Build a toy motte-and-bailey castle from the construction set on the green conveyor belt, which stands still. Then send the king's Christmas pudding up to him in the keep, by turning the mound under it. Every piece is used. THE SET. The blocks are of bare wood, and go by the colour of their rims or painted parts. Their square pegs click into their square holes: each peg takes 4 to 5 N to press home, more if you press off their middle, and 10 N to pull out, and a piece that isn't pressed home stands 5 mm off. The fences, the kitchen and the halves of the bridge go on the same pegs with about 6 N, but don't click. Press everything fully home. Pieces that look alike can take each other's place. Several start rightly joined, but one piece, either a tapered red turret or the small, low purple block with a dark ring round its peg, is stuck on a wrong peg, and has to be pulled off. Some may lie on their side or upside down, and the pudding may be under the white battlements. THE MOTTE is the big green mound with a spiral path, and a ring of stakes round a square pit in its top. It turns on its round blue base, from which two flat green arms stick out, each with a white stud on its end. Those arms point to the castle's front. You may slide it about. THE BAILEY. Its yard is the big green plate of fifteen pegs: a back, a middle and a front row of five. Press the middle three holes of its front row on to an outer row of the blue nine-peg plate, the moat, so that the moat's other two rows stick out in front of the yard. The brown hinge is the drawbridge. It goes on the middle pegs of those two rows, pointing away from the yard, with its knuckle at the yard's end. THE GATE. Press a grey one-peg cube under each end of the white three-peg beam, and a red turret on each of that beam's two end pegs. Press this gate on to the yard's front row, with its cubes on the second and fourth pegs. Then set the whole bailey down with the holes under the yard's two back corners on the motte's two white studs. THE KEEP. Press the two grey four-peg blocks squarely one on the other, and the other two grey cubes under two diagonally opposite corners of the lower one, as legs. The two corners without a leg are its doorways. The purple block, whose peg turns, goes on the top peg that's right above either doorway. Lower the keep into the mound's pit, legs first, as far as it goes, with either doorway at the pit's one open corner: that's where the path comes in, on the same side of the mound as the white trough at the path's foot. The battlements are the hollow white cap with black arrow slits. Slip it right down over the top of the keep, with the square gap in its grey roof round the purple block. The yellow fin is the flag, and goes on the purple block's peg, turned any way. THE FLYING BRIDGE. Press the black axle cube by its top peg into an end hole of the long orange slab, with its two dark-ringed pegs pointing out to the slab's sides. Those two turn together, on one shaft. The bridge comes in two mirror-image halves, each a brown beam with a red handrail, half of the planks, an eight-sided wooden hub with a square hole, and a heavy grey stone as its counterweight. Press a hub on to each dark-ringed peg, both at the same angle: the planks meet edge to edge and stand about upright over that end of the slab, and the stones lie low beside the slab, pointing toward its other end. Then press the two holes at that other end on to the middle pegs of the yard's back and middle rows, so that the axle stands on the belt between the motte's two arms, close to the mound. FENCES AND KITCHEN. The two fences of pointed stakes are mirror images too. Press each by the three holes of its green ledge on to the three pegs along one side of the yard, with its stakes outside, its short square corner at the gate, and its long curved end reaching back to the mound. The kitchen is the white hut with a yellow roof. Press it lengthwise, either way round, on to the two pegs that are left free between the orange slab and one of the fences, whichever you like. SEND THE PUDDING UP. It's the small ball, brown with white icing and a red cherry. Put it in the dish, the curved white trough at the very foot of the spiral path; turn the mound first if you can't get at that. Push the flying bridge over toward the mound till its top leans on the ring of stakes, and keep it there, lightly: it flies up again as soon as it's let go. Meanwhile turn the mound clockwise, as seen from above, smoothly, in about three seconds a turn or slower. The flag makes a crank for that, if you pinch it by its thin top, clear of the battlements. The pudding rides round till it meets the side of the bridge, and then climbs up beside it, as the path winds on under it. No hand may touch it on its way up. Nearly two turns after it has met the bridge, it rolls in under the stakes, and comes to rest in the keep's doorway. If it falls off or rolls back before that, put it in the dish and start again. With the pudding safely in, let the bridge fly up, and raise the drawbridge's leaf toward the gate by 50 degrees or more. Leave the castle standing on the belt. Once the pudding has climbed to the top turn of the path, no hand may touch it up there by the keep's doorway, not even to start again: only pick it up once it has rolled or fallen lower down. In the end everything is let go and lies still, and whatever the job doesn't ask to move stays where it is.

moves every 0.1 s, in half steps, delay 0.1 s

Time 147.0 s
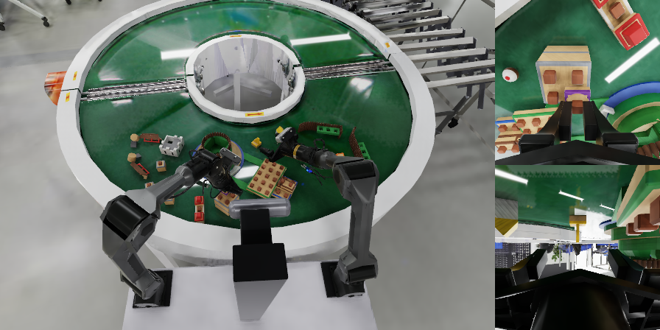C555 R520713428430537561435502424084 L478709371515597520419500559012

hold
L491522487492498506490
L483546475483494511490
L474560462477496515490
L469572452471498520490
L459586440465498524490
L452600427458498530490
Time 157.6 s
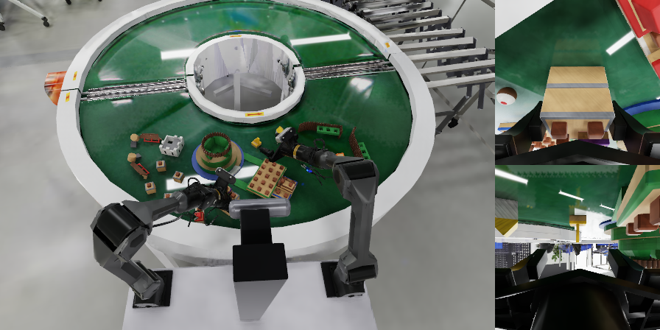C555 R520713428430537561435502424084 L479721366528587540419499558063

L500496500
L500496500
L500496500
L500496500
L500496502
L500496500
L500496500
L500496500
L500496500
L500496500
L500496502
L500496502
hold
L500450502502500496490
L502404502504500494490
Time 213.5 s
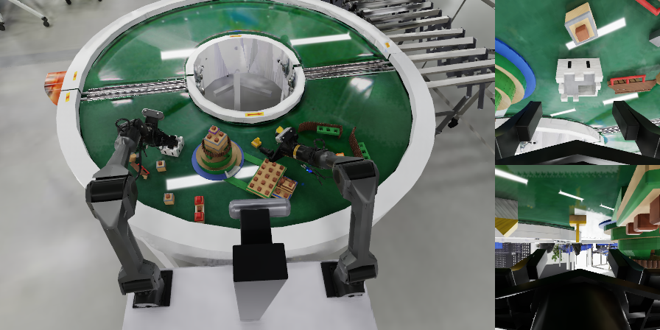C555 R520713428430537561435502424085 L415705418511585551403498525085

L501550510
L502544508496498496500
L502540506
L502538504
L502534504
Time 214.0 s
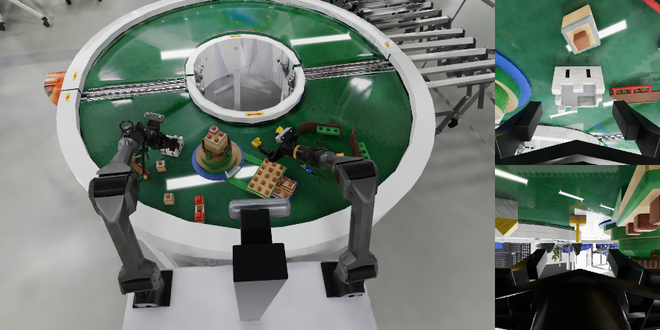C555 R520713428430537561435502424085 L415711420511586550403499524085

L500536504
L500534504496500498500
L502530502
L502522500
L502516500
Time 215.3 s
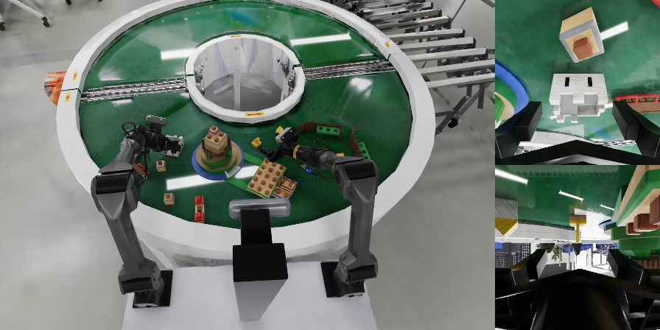C555 R520713428430537561435502424085 L415716421512586549403500524085

L500506498
L500506498
L502504498
L502504498
L500504498
L500504498
L500504498
L500504498
L500504498
L502512502
L504518506
L503528514
L505532520
L505528524
L507512520
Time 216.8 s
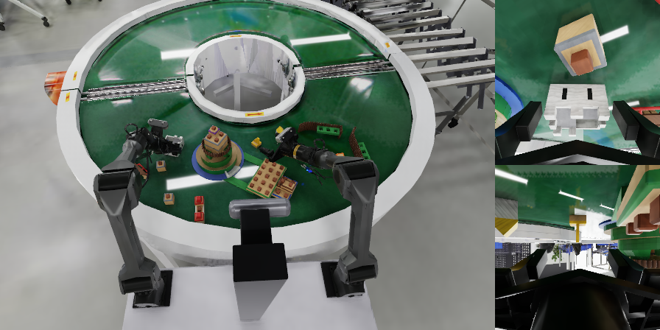C555 R520713428430537561435502424085 L415723422512587547403501523085

L509506519
L511504519
L511504519
L511504519
L511504517
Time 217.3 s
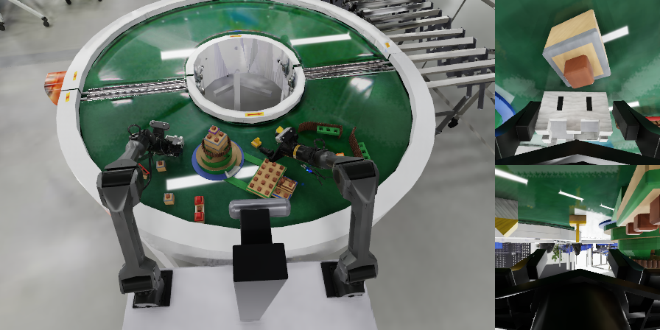C555 R520713428430537561435502424085 L415727424512587547403501523085

L511502517
L511500517
L511498513
L512498507
L512498505
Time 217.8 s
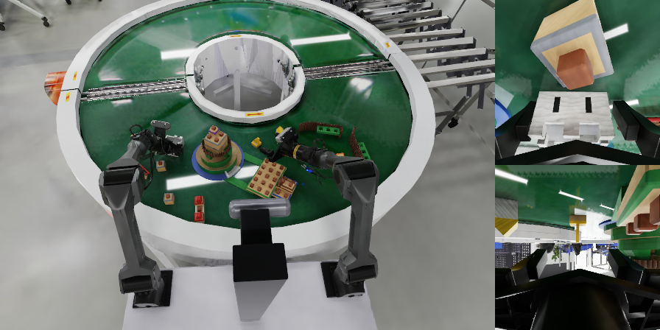C555 R520713428430537561435502424085 L415728427512587549403500523085

L512498503
L512498503
L512498503
L512498503
L512498503
L512498503
L512498503
L510498503
L506498502
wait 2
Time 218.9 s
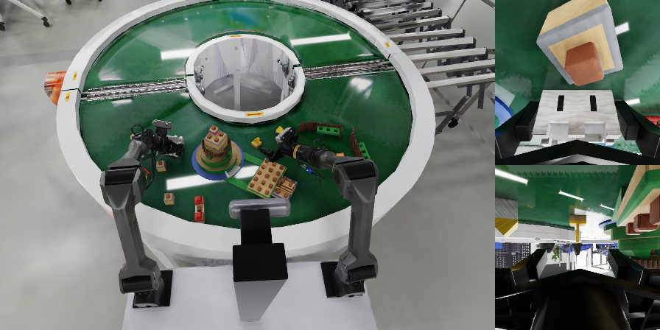C555 R520713428430537561435502424085 L416728427512586549403500524085

hold
hold
L500498498500500500460
L500498498500500500460
L500498498500500500460
L500498498500500500460
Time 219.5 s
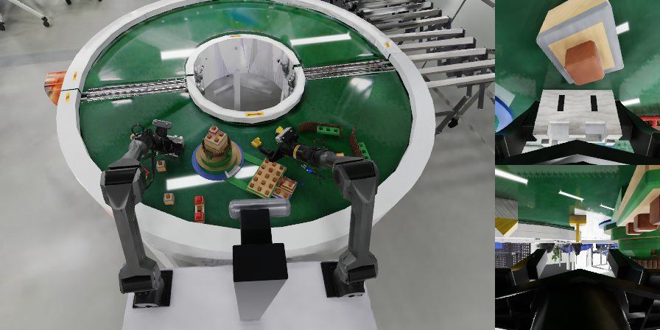C555 R520713428430537561435502424085 L417728427512586549403500524074

L500498498500500500460
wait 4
L500454498
L500408500502500500490
L516374505506502500490
L531354512514506503490
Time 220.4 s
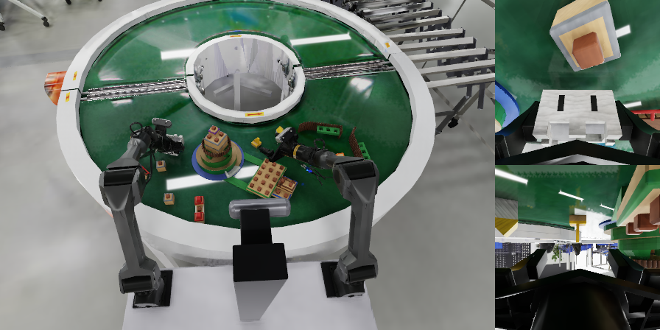C555 R520713428430537561435502424085 L417722426513587547403501524074

L556362509514510503490
L570374504510512501490
L580382497508512500490
L585388491508514500490
L589392483506514500490
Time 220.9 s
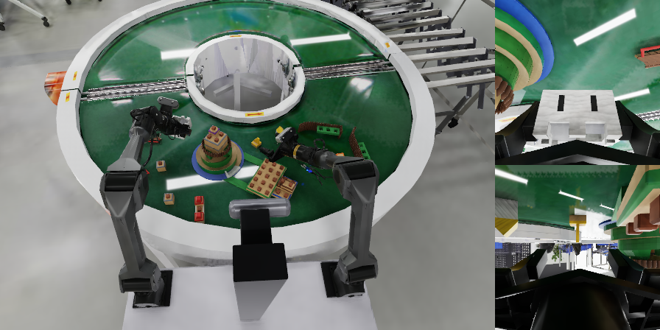C555 R520713428430537561435502424085 L431697428517584551405500532074

L591396479506514500490
L596404469504514502490
L598410464504514502490
L590430465504512500490
L580446471504510500490
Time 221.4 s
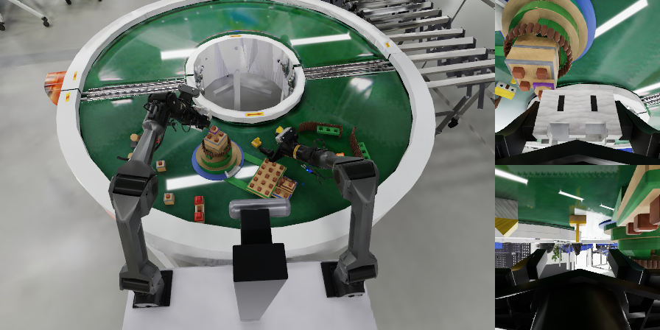C555 R520713428430537561435502424085 L452680422523584549410499544074

L565460478506508500490
L543470488506504500490
L520494495504502502490
L506510500502500502490
L498522502
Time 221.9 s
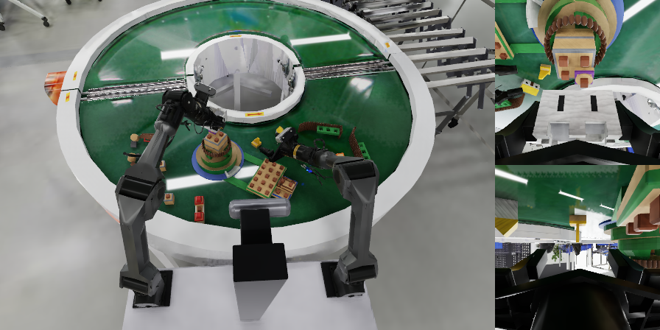C555 R520713428430537561435502424085 L464676417526585546413500549074

L498522504502498502490
L500516506
L502510508504500502490
L500508508
L500508508504500502490
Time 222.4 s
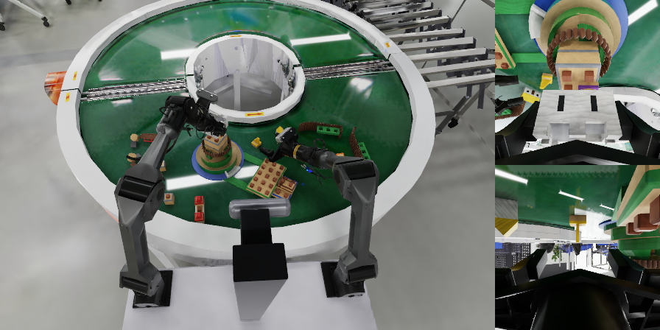C555 R520713428430537561435502424085 L465682415525586543413501549074

L500510508
L500508508
L497502510
L497496510
L497492510
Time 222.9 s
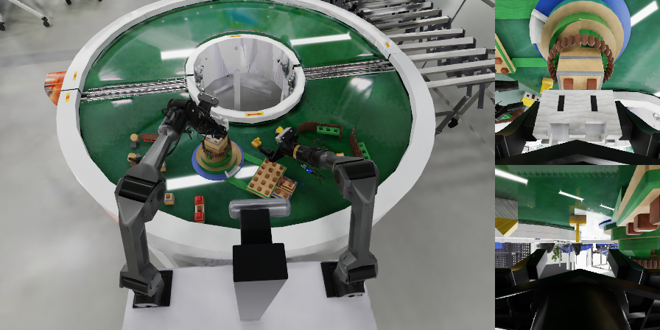C555 R520713428430537561435502424085 L465685415525587542413501549074

L497492510
L497490510
L495490510
L495492512
L495492512
L495492512
L495492510
L497492510
L495492510
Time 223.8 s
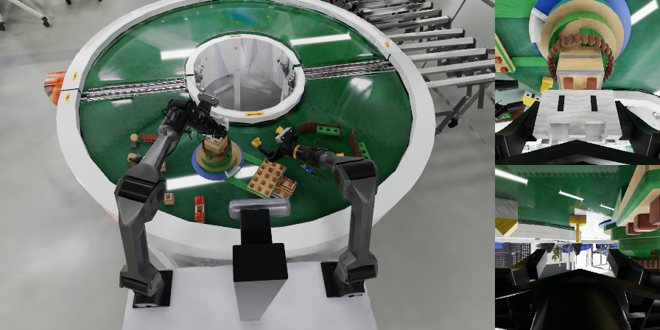C555 R520713428430537561435502424085 L465685415525587543413501549074

L496494508
L496494508
L498494508
L498494508
L496494508
L496494508
L498494508
L498494508
L498494508
L489498509502498504490
L483500511502498506490
L485500511502498506490
L489504509
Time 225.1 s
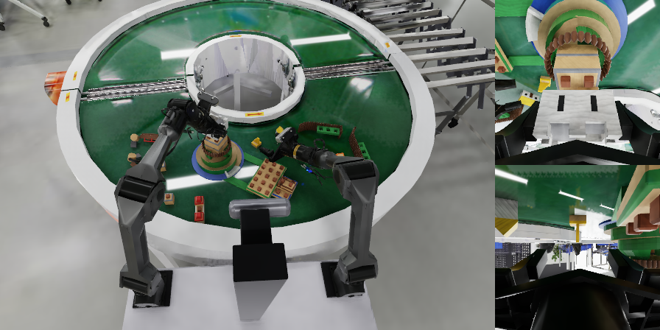C555 R520713428430537561435502424085 L465684416524587544413499549074

L498502504500498500490
L506498500500500496490
L506498500
L504498502
hold
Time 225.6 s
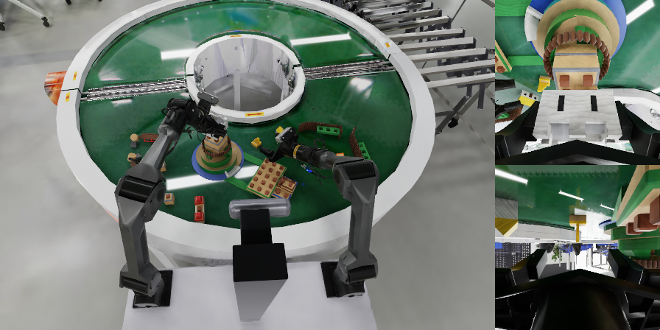C555 R520713428430537561435502424085 L465684416524586544413499549074

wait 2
L502508502
L502514502
L502514504
L502514502
L502514502
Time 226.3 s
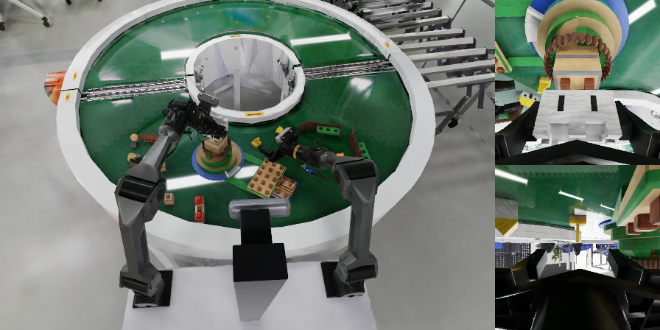C555 R520713428430537561435502424085 L465686416524586544413500549074

L502516502
L502514502
L502512502
L502508502
hold
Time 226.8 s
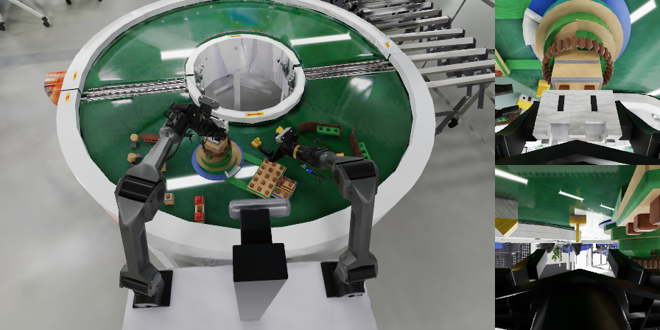C555 R520713428430537561435502424085 L465689416524587544413500549074

hold
hold
hold
hold
hold
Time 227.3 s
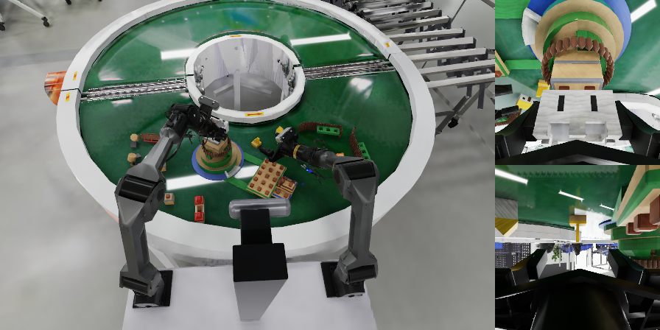C555 R520713428430537561435502424085 L465689416524586544413500549074

hold
L500500498
hold
L500502498
L500504500
L500504500
L500504500
L498504500
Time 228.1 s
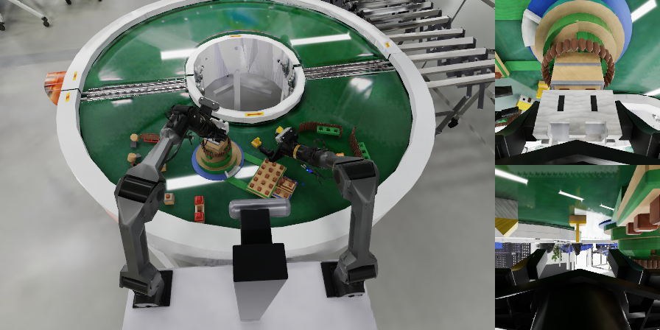C555 R520713428430537561435502424085 L465690416525586544413500549074

L498504500
L498510498
L498518496496500500490
L496520494494500502490
L494520492492500502490
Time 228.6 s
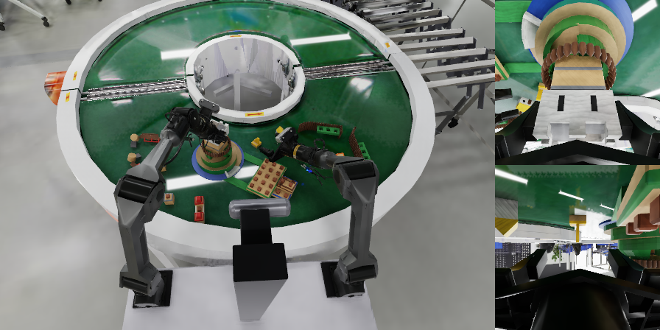C555 R520713428430537561435502424085 L465692416525586544413500549074

L494520492494500502490
L494518494494500502490
L494516494494500502490
L496512494494500502490
L496508496496500502490
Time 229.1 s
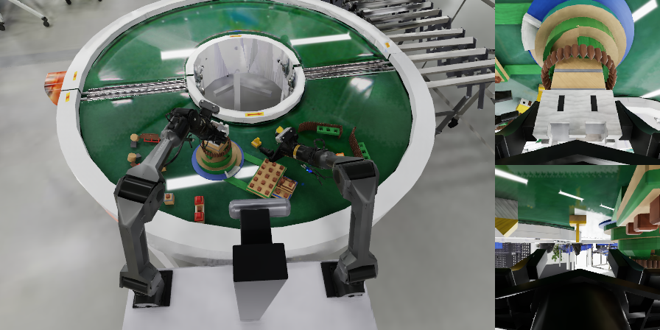C555 R520713428430537561435502424085 L465692415525586544413500550074

L498500500498500500490
L498496502500500500490
L498490504502500498490
L498492502
L498492504
L498492504
L498492504
L498492502
L498492504
L498492504
L498492504
L498492504
L498492504
L498492502
L498494502
L498496502
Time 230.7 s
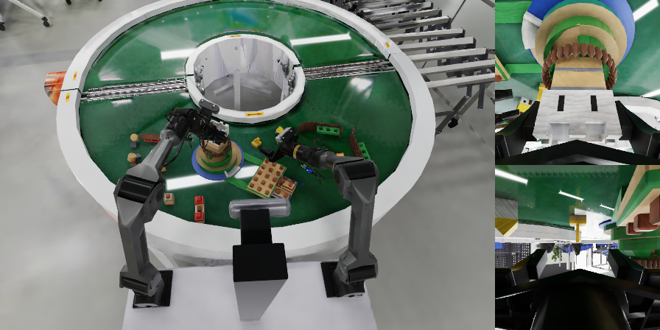C555 R520713428430537561435502424085 L465692416525586544413500550074

L498496502
L498496502
L498496502
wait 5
L500508500
L502516502
L502522502
L500528502
L500534500
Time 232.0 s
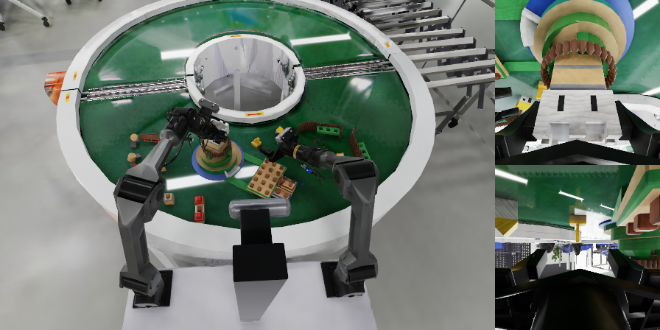C555 R520713428430537561435502424085 L465692416526585545413500550074

L500536500
L500534500
L500530500
L498538494494500504490
L497548490490500505490
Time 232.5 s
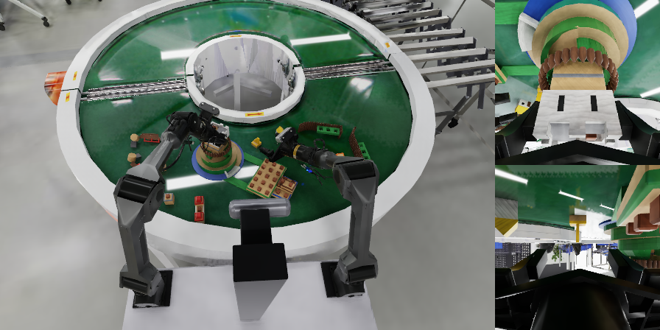C555 R520713428430537561435502424085 L465695416526586545413500550074

L497554486486500507490
L495560482482502507490
L495554482484502507490
L495546482486502507490
L495546482486500505490
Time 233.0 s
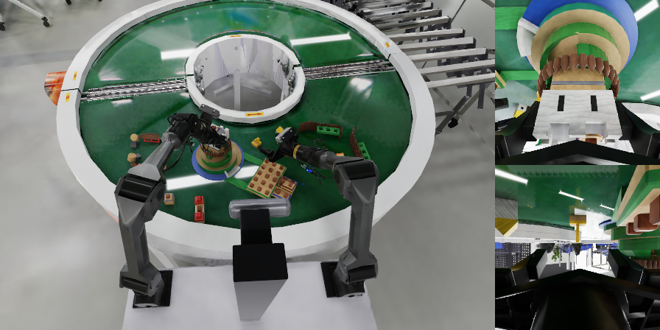C555 R520713428430537561435502424085 L465698416525586544413500550074

L495546482486500505490
L497534488490500505490
L498522494494500504490
L500512498498500502490
L502502502502500500490
L502504502
L502504502
L502506500
L502506500
L502506500
L502506500
L502506500
L502506500
L502506500
L502506500
L502506500
L502506500
L500506500
L502502500500500500514
L500500500500500500513
L500498500500500500510
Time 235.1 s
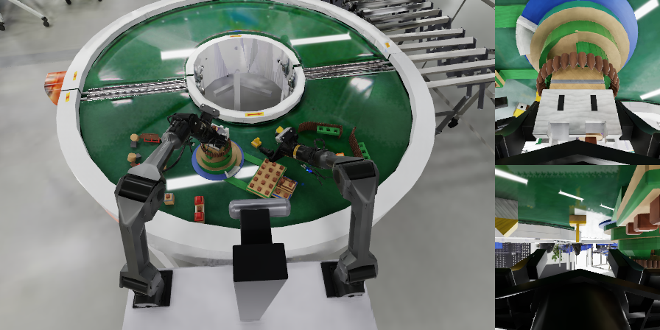C555 R520713428430537561435502424085 L465697416525586544413500550079

L500494498
L498482496
L496468492
L495454488
L491450483
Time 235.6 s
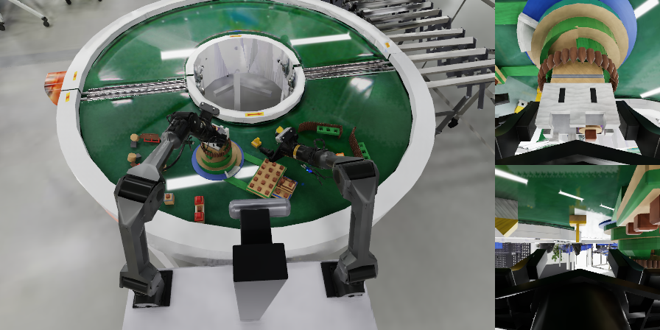C555 R520713428430537561435502424085 L465693416526585545413500550085

L489448483
L487450483
L489468487
L490488491
L490500495
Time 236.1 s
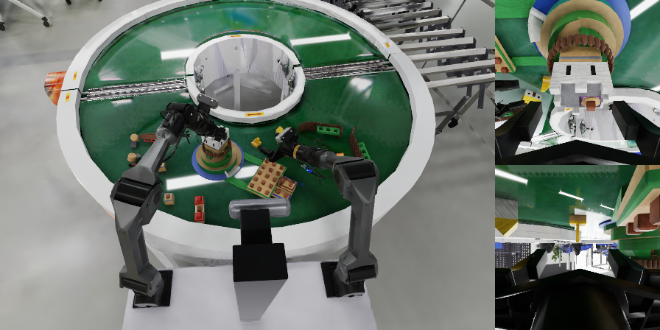C555 R520713428430537561435502424085 L465684414527585545414500550085

L492504498
L492504498
L492504498
L492504500
L492504500
L492504498
L492504498
L494504498
L492504498
L492504498
R487510509496500498460 L478480505500500502500
R477520519494500496460 L461454512504502502500
R473526522492500494460 L457446514
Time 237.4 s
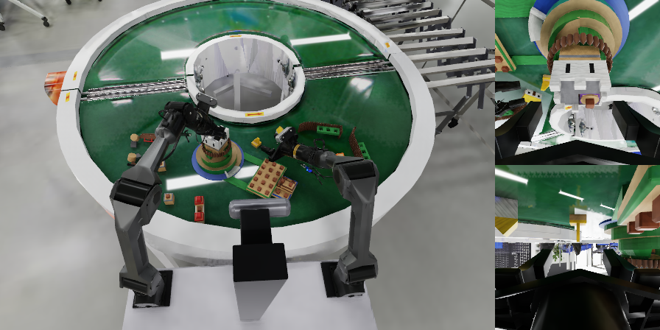C555 R519713429431537562434502425050 L463680415526584547414499550085

R469532524494500494478 L441474519502506502500
R467530524496500494491 L431504520500508504500
R468526528 L420528525498510504500
R479520521 L443528519498508504500
R489512511 L445530515496508502500
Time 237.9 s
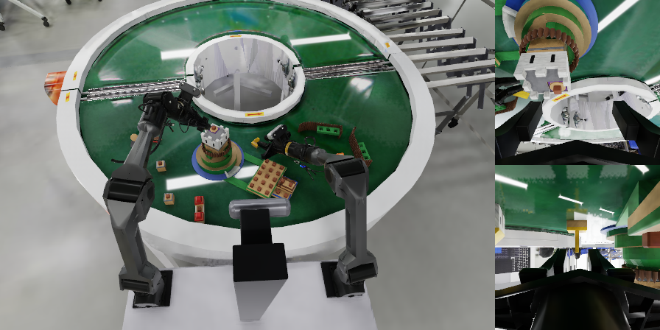C555 R513717433431540560435501424029 L450676419526583549415495553085

R496508504 L441534513496510502500
R498504502 L429540514496512502500
R498504502 L445534509496508502500
R498504502 L446538503494508500500
R498504502 L444542499494510500500
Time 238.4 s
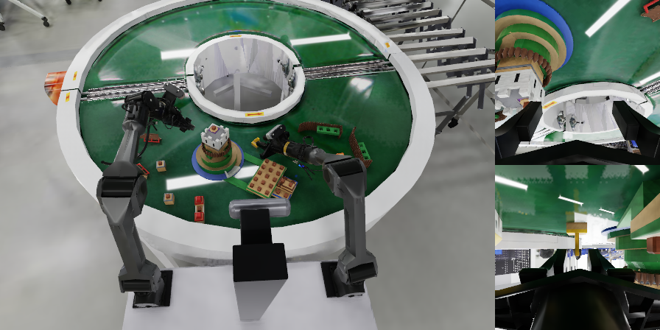C555 R513718434431540560434501425029 L436679423526583550418492557085

R498504502 L434550500494512498500
R500504504 L448544499492508498500
R498502502 L448546495492508496500
L444546491494508496500
L436550490494510496500
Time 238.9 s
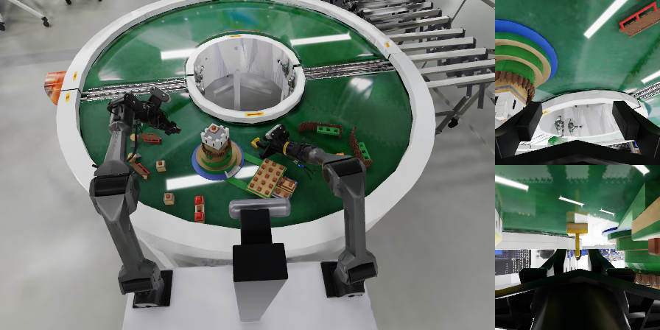C555 R513718434432541560434501425029 L424684423527583549421491561085

L454542491494508494500
L455544489494508494500
L451546485496508492500
L441550485496510492500
L457542488496508492500
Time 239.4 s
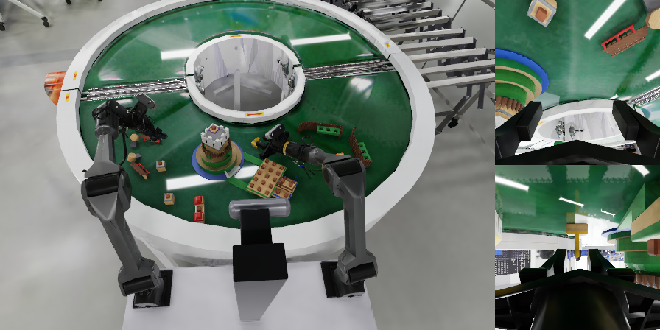C555 R512718434432541560434502425029 L411690422529583548424490564085

L455542483497506490500
L453544479499508488500
L445550477499508488500
L463540482499506488500
L463542478499506488500
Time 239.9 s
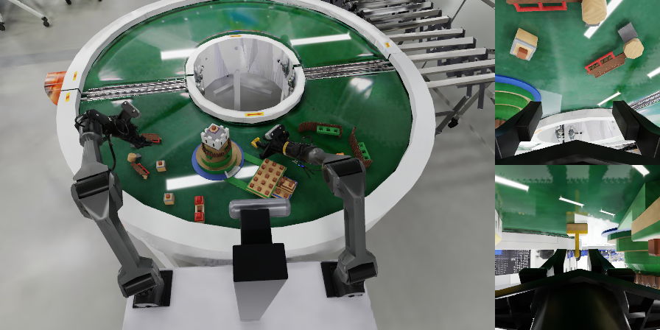C555 R512718434432541560434502425029 L397697419531582549426489566085

L461544474499506486500
L458548472501508486500
L469540476499506486500
L481540479499504486500
L493538480497504484500
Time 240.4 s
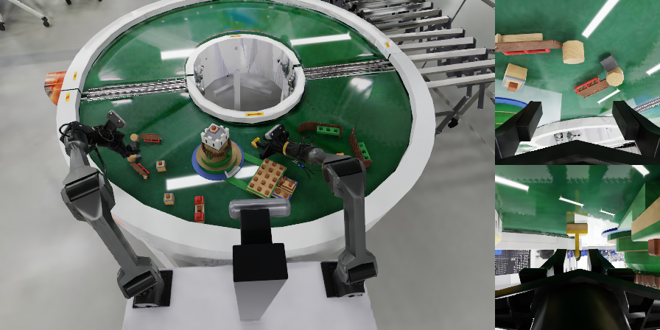C555 R512718434432541560434502425029 L385704416532580551427487567085

L499536480497506482500
L501534482497506482500
L503528482497504484500
L509524482497504484500
L513522485497504484500
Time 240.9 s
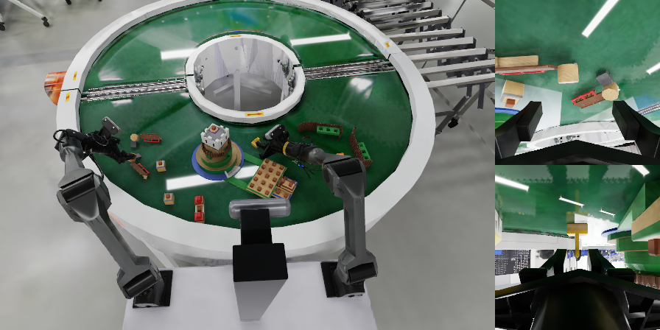C555 R512718434432541560434502425029 L380709413533579551427487567085

L513522487497504482500
L513522485495504482500
L513520485495504482500
L519516487495504482500
L523510489497504484500
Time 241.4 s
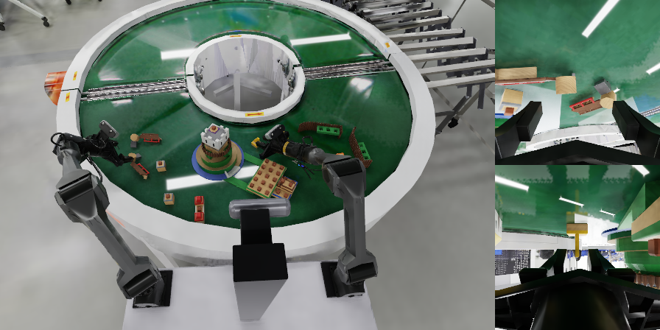C555 R512718434432541560434502425029 L377712412534579551427488567085

L525506491497504484500
L527504492497504484500
L527504490497504484500
L527506490497504484500
L527506490497504484500
L527504492497504484500
L527504492497504484500
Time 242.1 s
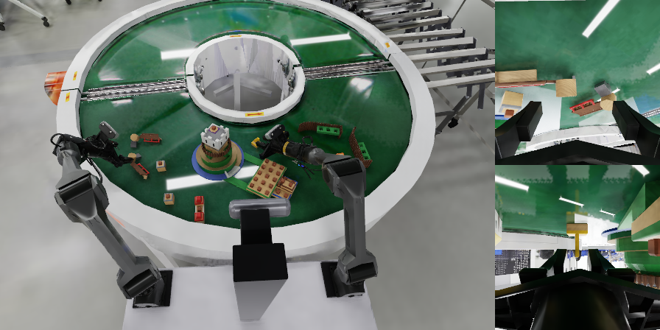C555 R512718434432541560434502425029 L377712412534579551427488567085

L527502492497504484500
L527502492497504484500
L527504492497504484500
L527502492497504484500
R498506504 L527502492497504484500
R494510508 L527502492497504484500
R487514513 L527502492497504484500
R483514515 L527504492497504484500
R483512515 L523504491497504486500
R485508513 L517506491497504490500
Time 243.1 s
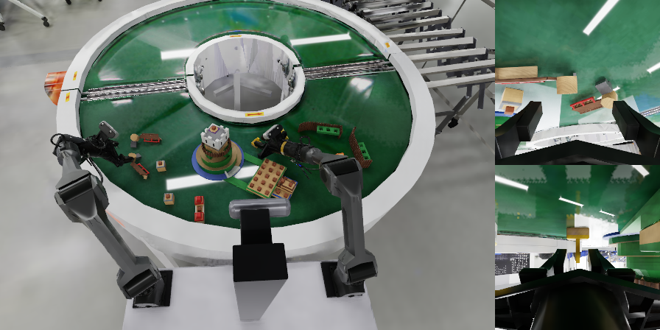C555 R510721436432541560435502424029 L378712412536578552426489567085

R487506513 L515506491496504492500
R487504511 L513506491496504492500
R489504511 L513506491496504492500
R489504509 L513506491496504492500
R494502508 L512506493496504492500
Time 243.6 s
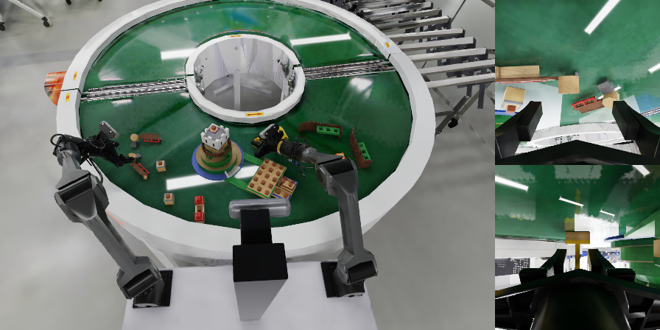C555 R508723439432541560434502424029 L378712412536578551427490567085

R498500504 L514504493496504492500
L510504495498502494500
R500496500 L508500496
R500496500 L508500496
R500496500 L508500496
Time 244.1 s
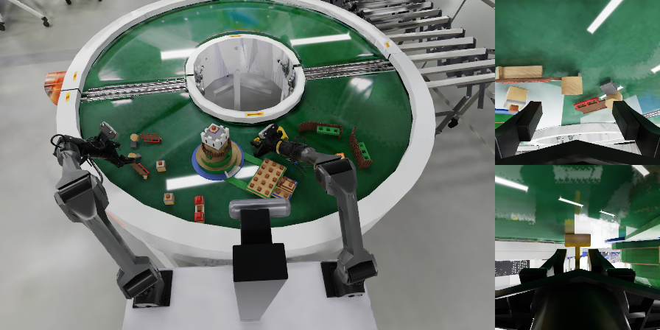C555 R507723439432542560434502424029 L379713412538577551427492568085

R500496500 L506502496
R500496500 L506500496
R500496500 L506500496
R500496502 L506500496
R502496502 L506500496
R502496500 L506500496
R500496500 L506500496
R500496502 L506500496
R500496500 L504500496
R500496500
R500494502
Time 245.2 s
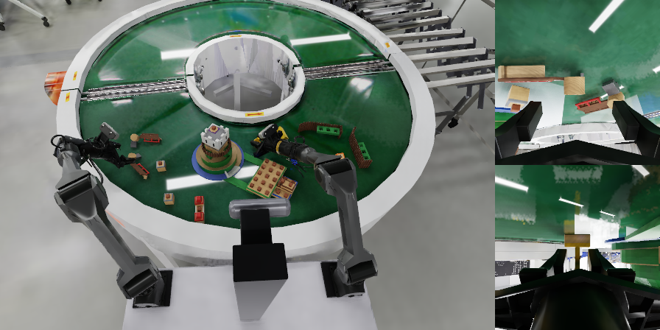C555 R507723439432542560434502424029 L379713411539577550427493568085

R500496502
R500496500500502500472
R500496500500500500472
R500494500500500500487
R502494502
R502494502
